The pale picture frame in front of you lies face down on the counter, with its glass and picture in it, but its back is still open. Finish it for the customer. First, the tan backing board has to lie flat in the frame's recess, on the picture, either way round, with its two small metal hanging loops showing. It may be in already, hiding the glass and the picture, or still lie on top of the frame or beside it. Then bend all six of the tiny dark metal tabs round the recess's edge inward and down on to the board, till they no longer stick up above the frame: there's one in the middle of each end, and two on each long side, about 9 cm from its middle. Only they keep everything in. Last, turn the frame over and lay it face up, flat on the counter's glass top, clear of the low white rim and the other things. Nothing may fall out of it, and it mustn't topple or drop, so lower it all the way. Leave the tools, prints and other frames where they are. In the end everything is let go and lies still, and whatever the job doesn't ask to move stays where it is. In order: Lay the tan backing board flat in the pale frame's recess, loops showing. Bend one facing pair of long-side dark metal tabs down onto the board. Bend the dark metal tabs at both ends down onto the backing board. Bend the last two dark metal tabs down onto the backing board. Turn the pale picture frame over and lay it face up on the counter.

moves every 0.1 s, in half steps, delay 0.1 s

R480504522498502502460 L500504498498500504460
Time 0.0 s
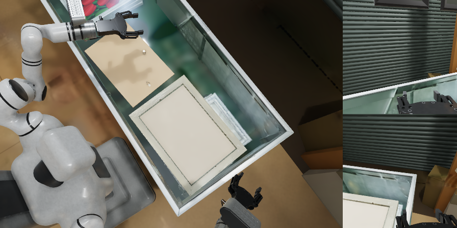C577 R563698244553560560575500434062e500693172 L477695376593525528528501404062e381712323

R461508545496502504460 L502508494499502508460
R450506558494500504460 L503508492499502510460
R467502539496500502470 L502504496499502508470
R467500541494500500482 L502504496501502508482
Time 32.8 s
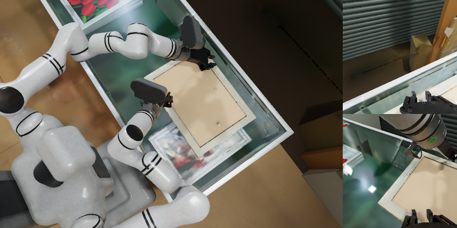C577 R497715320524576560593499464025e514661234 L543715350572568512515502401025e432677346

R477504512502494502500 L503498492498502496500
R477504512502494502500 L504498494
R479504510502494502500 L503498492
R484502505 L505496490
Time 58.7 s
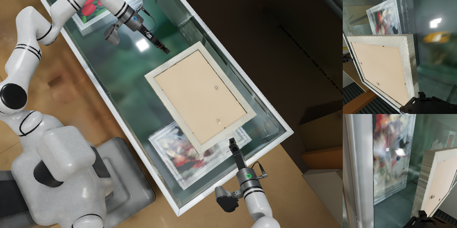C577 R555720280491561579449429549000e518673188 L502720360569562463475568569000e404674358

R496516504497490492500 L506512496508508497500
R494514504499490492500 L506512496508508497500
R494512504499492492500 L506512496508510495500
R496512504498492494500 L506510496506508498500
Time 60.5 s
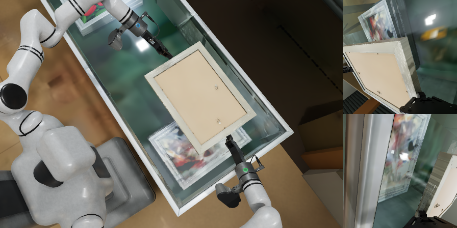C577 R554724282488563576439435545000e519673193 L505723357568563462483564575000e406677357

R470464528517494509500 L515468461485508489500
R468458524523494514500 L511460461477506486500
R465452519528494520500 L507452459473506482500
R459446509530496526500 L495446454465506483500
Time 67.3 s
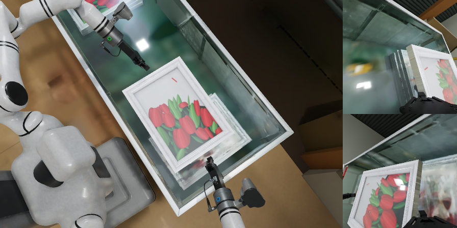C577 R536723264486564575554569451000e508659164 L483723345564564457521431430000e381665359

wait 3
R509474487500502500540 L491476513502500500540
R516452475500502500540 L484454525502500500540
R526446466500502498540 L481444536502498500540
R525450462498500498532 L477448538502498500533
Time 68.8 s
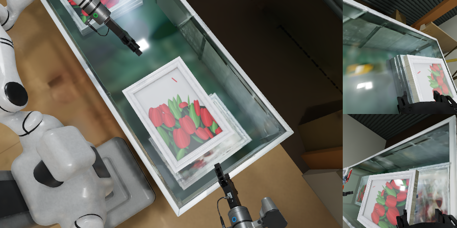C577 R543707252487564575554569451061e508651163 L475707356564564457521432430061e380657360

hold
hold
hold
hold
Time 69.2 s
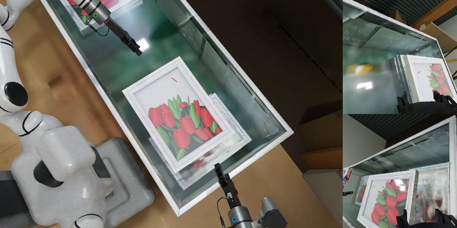C577 R543707252487564575554569451061e508651163 L476707356564564457521432430061e380657360

hold
hold
hold
hold
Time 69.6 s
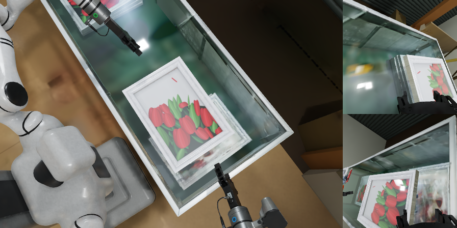C577 R543707252487564575554569451061e508651163 L476707356564564457521432430061e380657360

hold
hold
hold
hold
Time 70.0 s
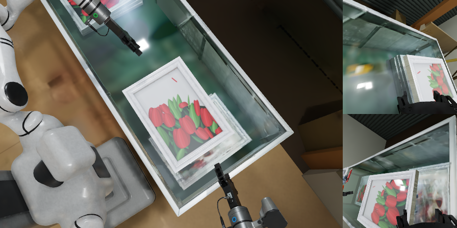C577 R543707252487564575554569451061e508651163 L476707356564564457521432430061e380657360

done
